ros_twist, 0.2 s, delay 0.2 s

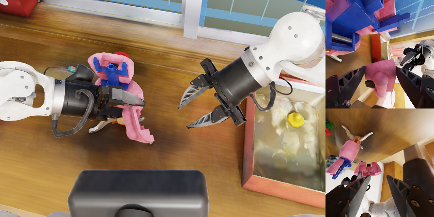R 298 -65 302, -25 73 -64, -89 -43 -16, 44. L 337 53 247, 10 -91 -41, -12 -42 90, 69. Camera 0 -25 854, 49 2 -87, 2 -100 -1

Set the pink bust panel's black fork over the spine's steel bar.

right_twist: {linear: {x: 0.000, y: 0.000, z: 0.000}, angular: {x: 0.00, y: 0.00, z: 0.00}}
right_gripper: {position: 0.045}
left_twist: {linear: {x: 0.003, y: -0.018, z: 0.007}, angular: {x: -0.07, y: 0.07, z: 0.10}}
left_gripper: {position: 0.028}
